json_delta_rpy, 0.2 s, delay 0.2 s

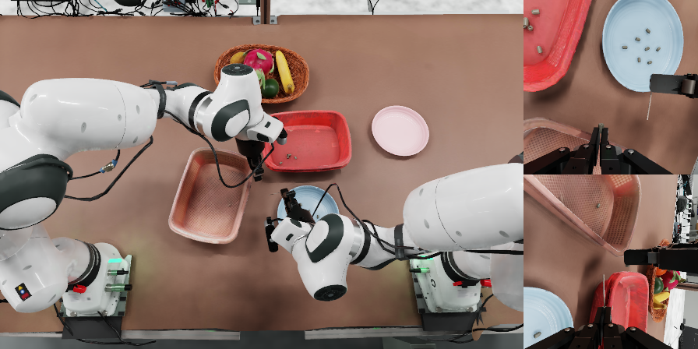R 190 -46 138, 79 22 -57, 55 15 82, 4. L 246 36 136, -38 -12 -92, -88 -27 40, 5. Camera -89 23 1049, 35 0 -94, -1 -100 0

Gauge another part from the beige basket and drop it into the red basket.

{"right": {"grip": 0.00}, "left": {"position": {"x": 19.7, "y": -20.2, "z": -1.4}, "rotation": {"roll": 0.4, "pitch": -2.2, "yaw": 0.0}, "grip": 0.00}}
